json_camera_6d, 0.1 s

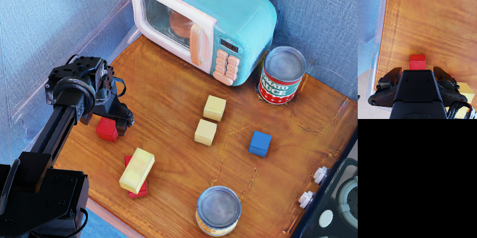R -118 2 798, 0 41 91, 95 29 -13, 51. Camera 781, 0 -41 -91
{"arm": {"position": [-0.118, 0.002, 0.798], "rotation": [0.317, -0.866, 0.386, 0.948, 0.290, -0.127], "gripper": 0.051}}

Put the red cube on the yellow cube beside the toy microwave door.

{"arm": {"position": [-0.114, 0.005, 0.804], "rotation": [0.327, -0.864, 0.383, 0.945, 0.299, -0.131], "gripper": 0.051}}
